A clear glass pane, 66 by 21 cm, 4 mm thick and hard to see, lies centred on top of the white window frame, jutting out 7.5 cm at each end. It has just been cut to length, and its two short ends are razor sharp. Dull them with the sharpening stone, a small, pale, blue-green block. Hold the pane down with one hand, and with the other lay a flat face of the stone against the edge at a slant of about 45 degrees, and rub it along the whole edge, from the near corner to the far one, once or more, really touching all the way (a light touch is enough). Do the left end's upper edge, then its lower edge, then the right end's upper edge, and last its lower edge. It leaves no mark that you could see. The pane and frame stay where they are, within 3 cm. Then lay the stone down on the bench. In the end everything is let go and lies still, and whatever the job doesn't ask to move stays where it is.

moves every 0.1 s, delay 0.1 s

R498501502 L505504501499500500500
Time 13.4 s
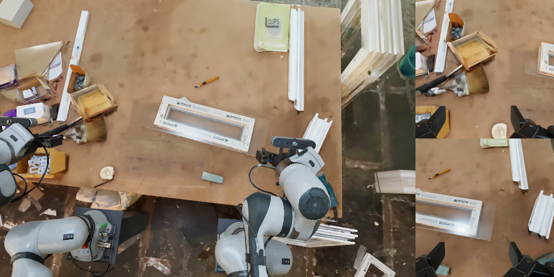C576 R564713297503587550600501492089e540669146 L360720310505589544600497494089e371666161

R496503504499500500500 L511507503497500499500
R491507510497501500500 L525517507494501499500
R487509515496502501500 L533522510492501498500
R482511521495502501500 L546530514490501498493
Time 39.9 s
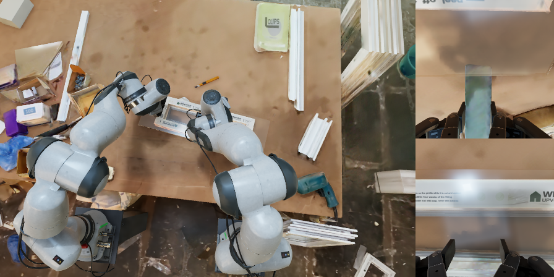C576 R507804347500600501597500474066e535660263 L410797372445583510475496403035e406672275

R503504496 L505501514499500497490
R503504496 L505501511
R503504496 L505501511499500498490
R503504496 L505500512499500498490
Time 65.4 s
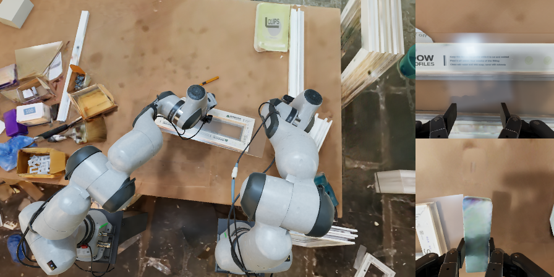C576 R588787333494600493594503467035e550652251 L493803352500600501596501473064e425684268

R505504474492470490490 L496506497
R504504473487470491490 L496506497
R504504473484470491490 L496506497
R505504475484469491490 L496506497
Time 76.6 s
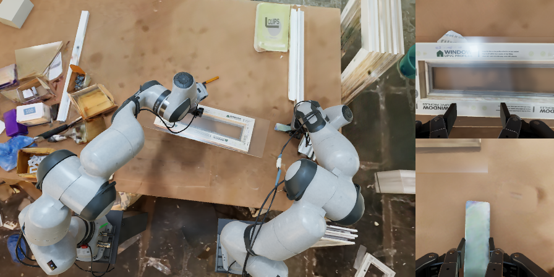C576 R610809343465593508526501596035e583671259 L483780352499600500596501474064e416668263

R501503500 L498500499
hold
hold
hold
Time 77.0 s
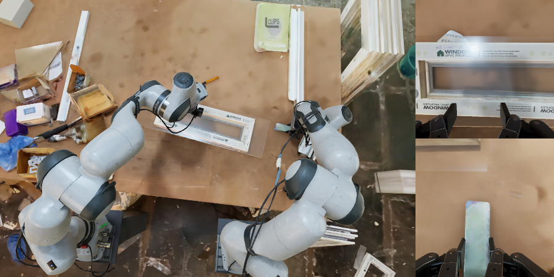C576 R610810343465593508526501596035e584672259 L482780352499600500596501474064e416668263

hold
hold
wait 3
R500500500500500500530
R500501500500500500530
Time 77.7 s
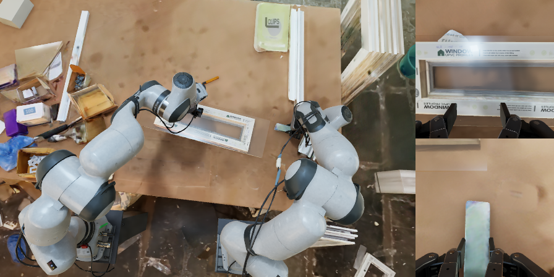C576 R610810343465593509527501596035e584672260 L482779352499600500596501473064e416668262

R500498500500500500530
R500495500500500500522
R500483500500500500513
R499473499
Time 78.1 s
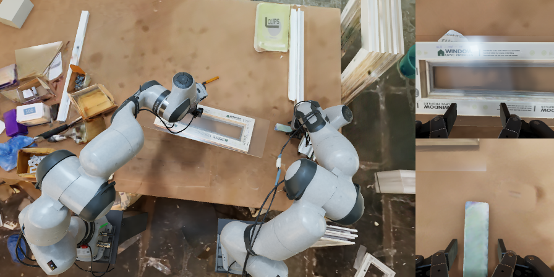C576 R610809344466593509527501596062e583671259 L482779352499600500596501473064e416668262

R499461498
R499456497
R499458497
R499463497
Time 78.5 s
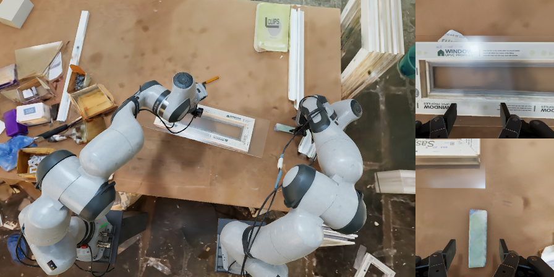C576 R610792344465593509527500596064e579664254 L482779352499600500596501473064e416668262

R500477497
R500486498
R501495498
hold
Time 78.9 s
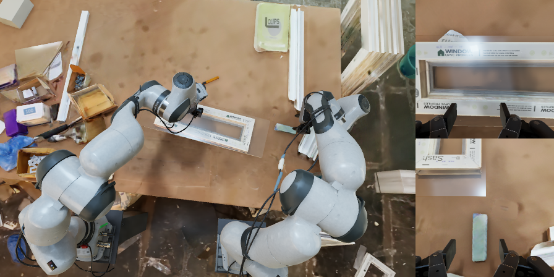C576 R610783344465593509527500596064e576659251 L482779352499600500596501473064e416668262

hold
hold
hold
hold
hold
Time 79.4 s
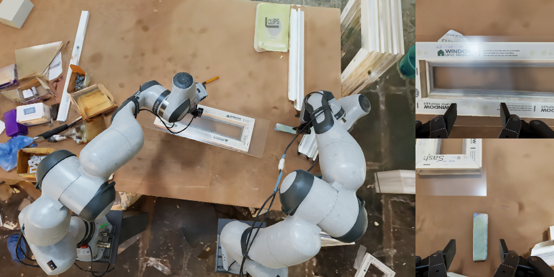C576 R610783343465593509527501596064e576659251 L482779352499600500596501473064e416668262

hold
hold
hold
hold
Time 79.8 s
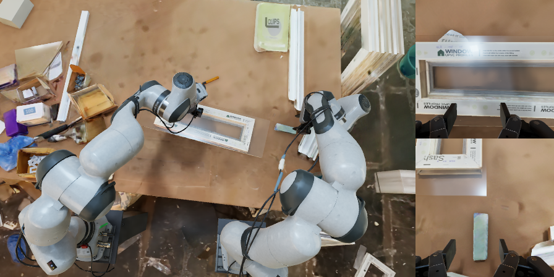C576 R610783343465593509527501596064e576659251 L482779352499600500596501473064e416668262

hold
hold
hold
hold
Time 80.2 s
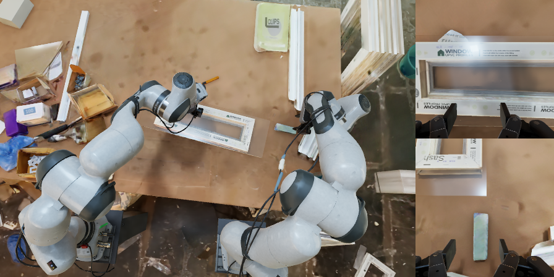C576 R610783343465593509527501596064e576659251 L482779352499600500596501473064e416668262

hold
hold
hold
hold
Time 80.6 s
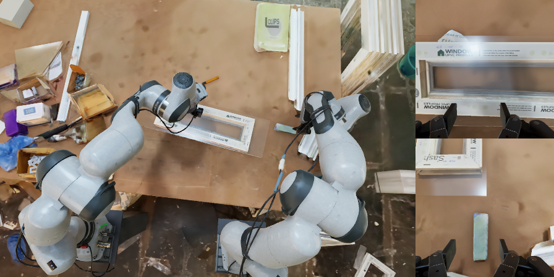C576 R610783343465593509527501596064e576659251 L482779352499600500596501473064e416668262

done
